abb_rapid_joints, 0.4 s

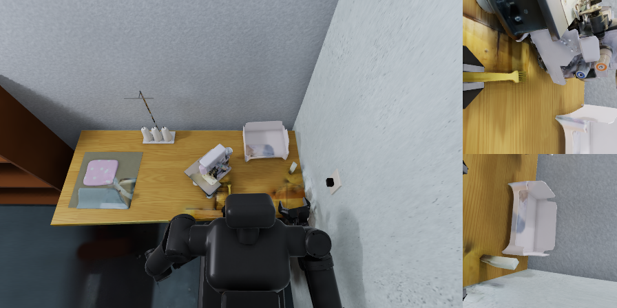R joints 68 -10 -7 -148 -8 2 3, 253 -229 158, 95 14 -29, 16 -99 2, 107. L joints 13 33 -55 -124 30 12 66, 282 68 28, 86 5 -51, 5 -100 -1, 12. Camera -155 39 1379, 47 2 -88, 1 -100 -1
T_ROB_R: MoveAbsJ [67.9,-9.7,-6.7,-147.8,-7.8,2.2,3.2], vmax, fine, tool0;
T_ROB_R: g_MoveTo 106.6;
T_ROB_L: MoveAbsJ [13.4,32.9,-55.0,-124.1,29.6,11.6,66.3], vmax, fine, tool0;
T_ROB_L: g_MoveTo 11.7;

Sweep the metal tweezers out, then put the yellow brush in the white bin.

T_ROB_L: MoveAbsJ [16.7,38.0,-55.0,-126.5,29.1,8.1,65.2], vmax, fine, tool0;
T_ROB_L: g_MoveTo 0.0;
